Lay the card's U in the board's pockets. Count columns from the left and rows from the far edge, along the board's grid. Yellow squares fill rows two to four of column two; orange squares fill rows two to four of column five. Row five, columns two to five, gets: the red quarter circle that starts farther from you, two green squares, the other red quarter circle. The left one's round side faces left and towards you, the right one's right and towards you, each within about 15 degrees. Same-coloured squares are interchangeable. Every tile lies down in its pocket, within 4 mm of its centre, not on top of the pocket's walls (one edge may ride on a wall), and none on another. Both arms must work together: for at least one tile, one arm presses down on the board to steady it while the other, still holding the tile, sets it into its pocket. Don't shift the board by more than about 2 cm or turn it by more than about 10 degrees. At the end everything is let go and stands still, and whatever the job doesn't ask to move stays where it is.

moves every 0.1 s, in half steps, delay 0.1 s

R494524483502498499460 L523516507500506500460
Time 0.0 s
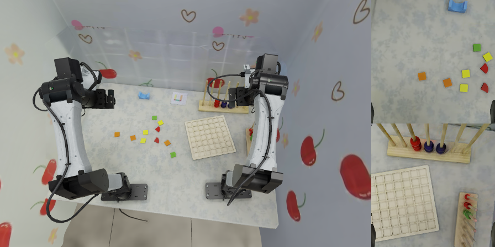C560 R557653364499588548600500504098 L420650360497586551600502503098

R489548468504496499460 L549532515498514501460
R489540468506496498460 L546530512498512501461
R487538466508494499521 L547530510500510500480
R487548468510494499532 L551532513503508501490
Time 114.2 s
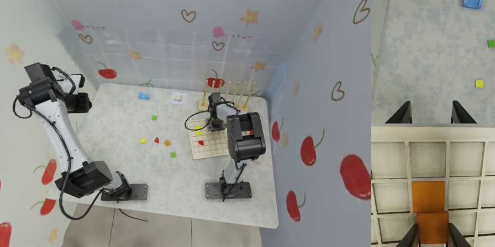C560 R540726370506599516599491514024 L406650356498586551600501502034

R492504496
R494504496
R496504495
R498504494
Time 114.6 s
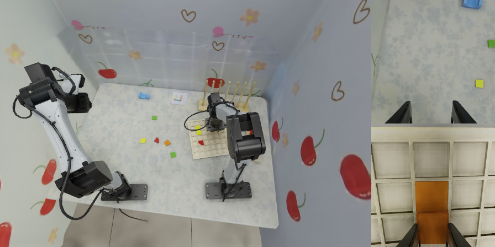C560 R539726370506599516599492514024 L406650356498586551600501502034

R499504496
R499504496
R501502496
R501504496
R501502496
R501502496
R501502496
R501502496
R499488503504500501500
R499474511509500501500
R506478504506500500500
R512482498502500499500
R516486492
R516490492499500498500
R512494492497500499500
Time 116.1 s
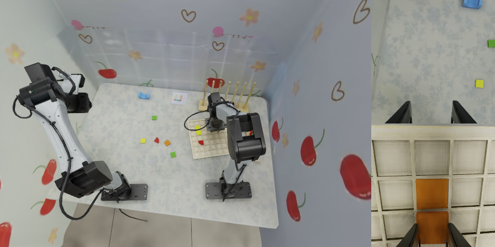C560 R540726370506599516599492514024 L406650356498586551600501502034

R506498492
R504500492497500499500
R504504492496500499500
R504508492493500498500
R504506492
R504506494
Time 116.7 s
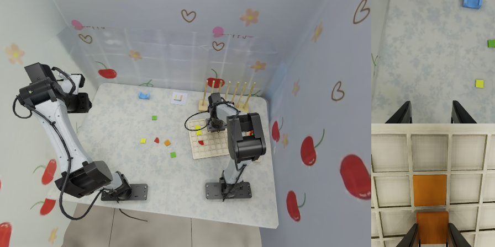C560 R540726369506599514599492515024 L406650356498586551600501502034

R504500499
hold
hold
hold
hold
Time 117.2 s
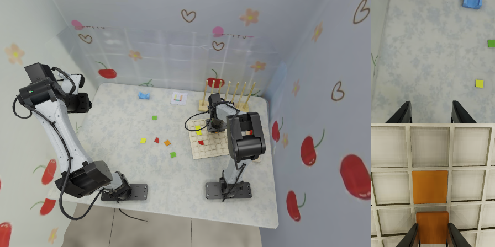C560 R540727368506599512599492515024 L406650356498586551600501502034

R503498503
R503498503
R501498504
R501498504
R501498504
R501498504
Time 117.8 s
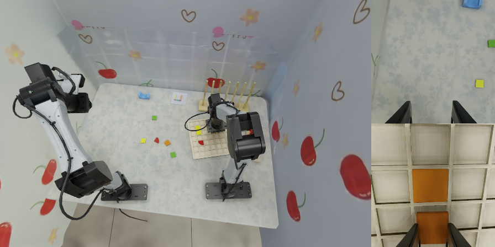C560 R540727368506599512599492515024 L406650356498586551600501502034

R501498504
R498498507504500501500
R497498509
R494498513507502502500
R492498515507502502500
R492498513507502502500
R492498509
R494498506
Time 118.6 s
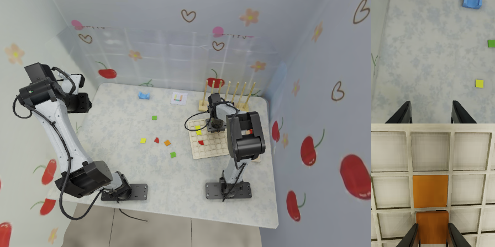C560 R540727369506599514599492515024 L406650356498586551600501502034

R493498504
R493498504
R493498504
R497498503
hold
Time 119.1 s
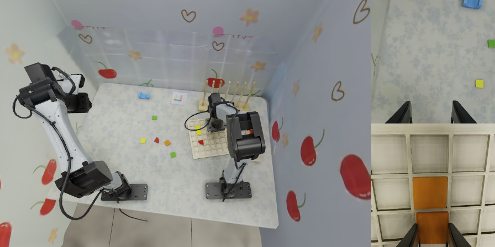C560 R540727370506599515599492514024 L406650356498586551600501502034

hold
hold
hold
R497500497
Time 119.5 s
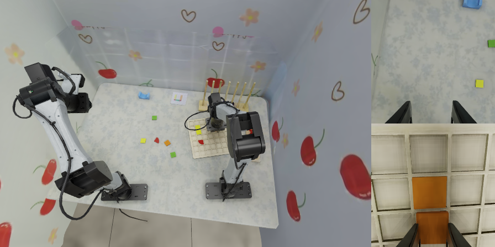C560 R540727370506599515599492513024 L406650356498586551600501502034

R495500497
R495500497
hold
hold
hold
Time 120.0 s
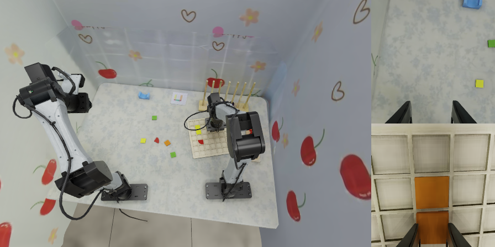C560 R539727370506599515599492513024 L406650356498586551600501502034

R499500498500498500514
R499500498500498500510
hold
hold
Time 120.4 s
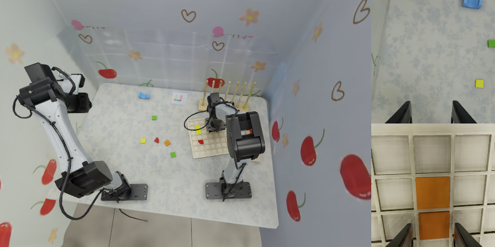C560 R539727370506599516599492514035 L406650356498586551600501502034

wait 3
R499476504509500501500
R498454513516500503500
R480432511516502505500
R465426503510504505500
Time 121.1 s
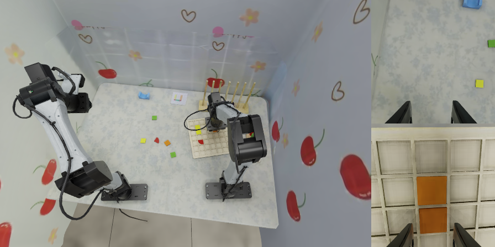C560 R539723371505598520599492513035 L406650356498586551600501502034

R441440498506506504510
R425448510511510507510
R418458506511512507505
R420470501508516506500
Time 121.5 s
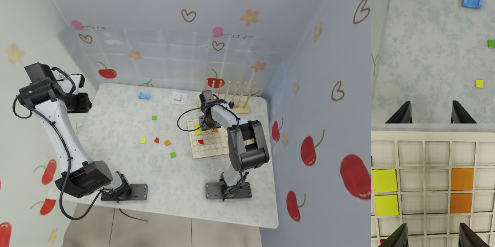C560 R528716368502598522599495516044 L406650356498586551600501502034

R421474503508518506500
R422480505508520504500
R451486510507518502500
R450494508504518501500
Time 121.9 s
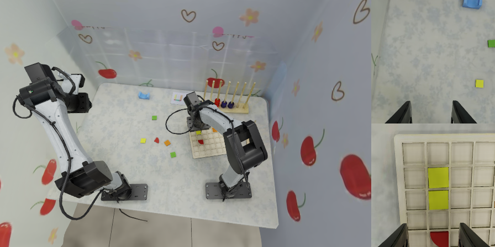C560 R514713366498597525599498514044 L406650356498586551600501502034

R442498504504516499500
R423496502504514499500
R447496507504514499500
R448496509504516499500
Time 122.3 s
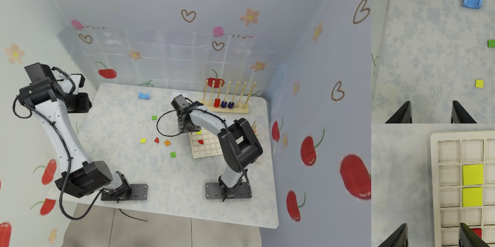C560 R503713363497597525599500511044 L406650356498586551600501502034

R439498507506516498500
R419498503506514500500
R446500507504514499500
R448498509506516498500
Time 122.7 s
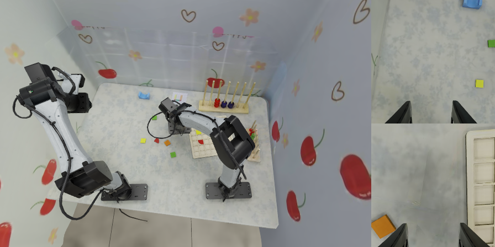C560 R492713362497596526600501509044 L406650356498586551600501502034

R439498507506516498500
R419498503506514500500
R445500505506514500500
R446500507506514500500
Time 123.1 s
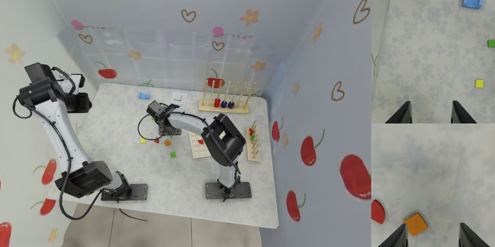C560 R481712360496596527600502506044 L406650356498586551600501502034

R437500506506514498500
R417500504508514499500
R442504504506512498500
R446504507506514498500
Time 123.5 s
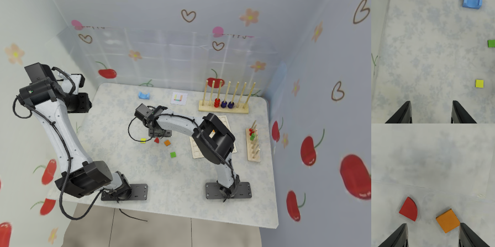C560 R470712358496596528600504504044 L406650356498586551600501502034

R437502508508514498500
R417502504508514499500
R442506502508510499500
R445516505508512499500
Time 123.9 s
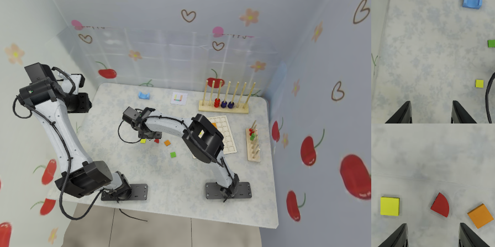C560 R459712356496595529600504501044 L406650356498586551600501502034

R439524507508514499500
R427532507508514499500
R448530502507510496500
R466538507508512498500
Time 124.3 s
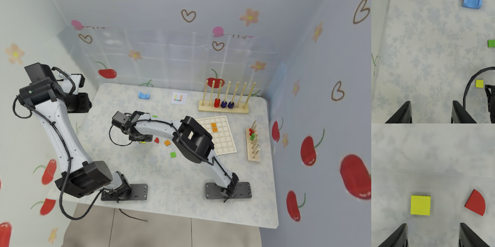C560 R449715354495595531600506499044 L406650356498586551600501502034

R477540514508512499500
R476546516508512499500
R483542512507510496500
R491538511506508494500
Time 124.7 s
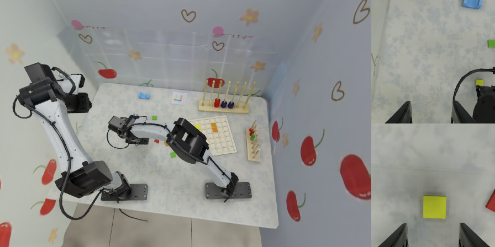C560 R445720354495595532600507495044 L406650356498586551600501502034

R492532513506506494500
R495524516507506496500
R496526514506504494500
R498526513504504494500
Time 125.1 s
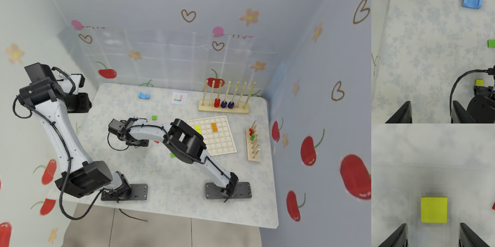C560 R445723353497595532600505494044 L406650356498586551600501502034

R498526513504504494500
R498526513504504492500
R500526513504504492500
R500526513504504492500
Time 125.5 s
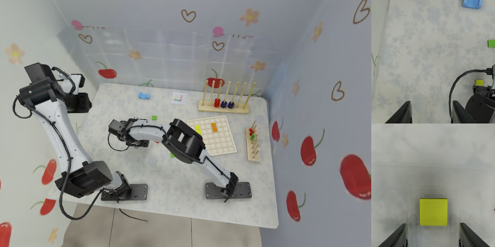C560 R445725353498595532600504494044 L406650356498586551600501502034

R500524513504504492500
R500520513504504494500
R498518513504504494500
R498514513505504496500
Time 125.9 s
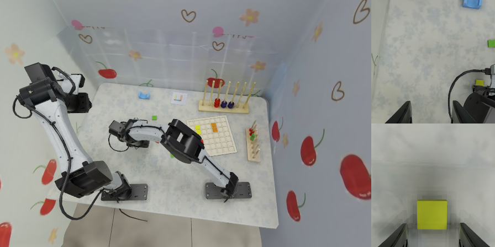C560 R445727353499595531600503494044 L406650356498586551600501502034

R498514513505504496500
R498514513505504496500
R498514513505504496500
R499512511505504496500
R499506509
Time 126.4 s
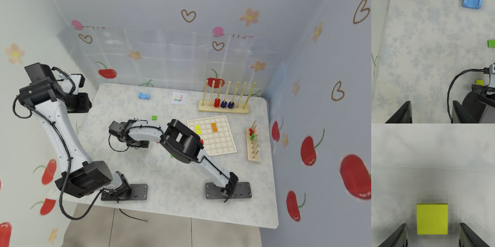C560 R445728354501595532600501493044 L406650356498586551600501502034

R500500506
hold
hold
hold
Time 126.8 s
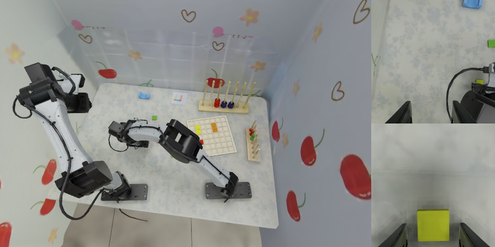C560 R445729355502594533600501492044 L406650356498586551600501502034

hold
R500500500500498500475
R499500498500498500475
R499500498500500500487
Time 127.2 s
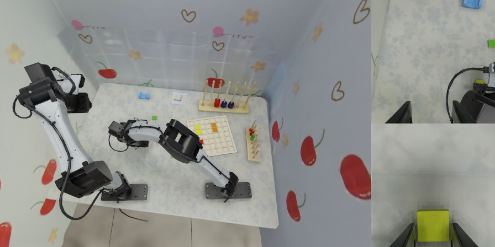C560 R445729355502594534600501492028 L406650356498586551600501502034

R500500500500500500494
R500500500500500500494
R500500500500498500494
R496484501501500504504
R494468502502500508500
R490446503504500511500
R487424504508500516500
R509406508504496513500
R532392508501492510500
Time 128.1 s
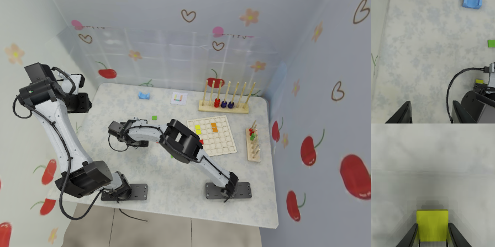C560 R445727355501594534600502492024 L406650356498586551600501502034

R561408507498490507500
R585440508494492502500
R599470507491492499500
R568484501492492501500
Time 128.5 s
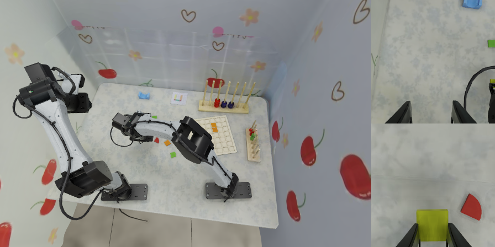C560 R453715356498594535600504495024 L406650356498586551600501502034

R566484497492490501500
R573484497492490502500
R590484500492490501500
R566480502494492502500
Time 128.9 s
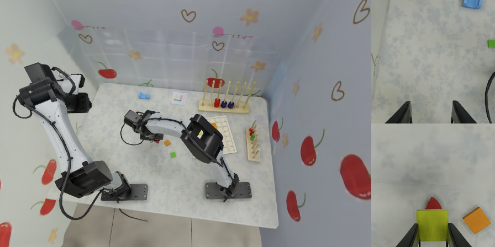C560 R465715357500595532600501498024 L406650356498586551600501502034

R565482498494490502500
R572488495494488502500
R592490497492490501500
R565486500494492502500
